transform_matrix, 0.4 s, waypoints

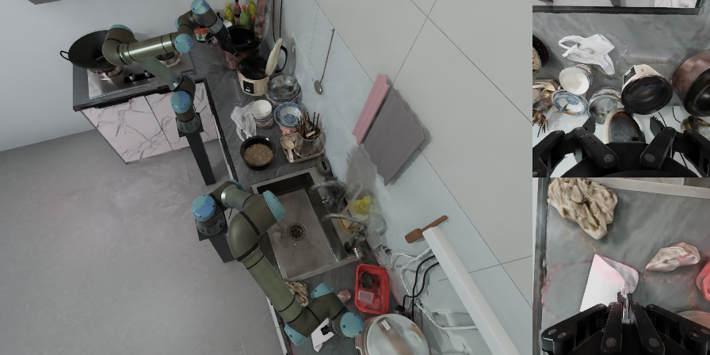R 411 -991 77, -1 0 -100, 99 11 -1, 9. L 370 412 422, 49 -1 -87, -1 100 -2, 88. Camera 137 -917 1448, 14 45 -88, 96 -29 0
right matrix: -0.109 0.994 -0.008 0.411 0.994 0.109 0.002 -0.991 0.003 -0.008 -1.000 0.077; gripper: 0.009
left matrix: -0.873 -0.011 0.487 0.370 -0.018 1.000 -0.010 0.412 -0.487 -0.018 -0.873 0.422; gripper: 0.088

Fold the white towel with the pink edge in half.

right matrix: -0.150 0.989 -0.004 0.431 0.989 0.150 0.002 -0.993 0.003 -0.004 -1.000 0.038; gripper: 0.000
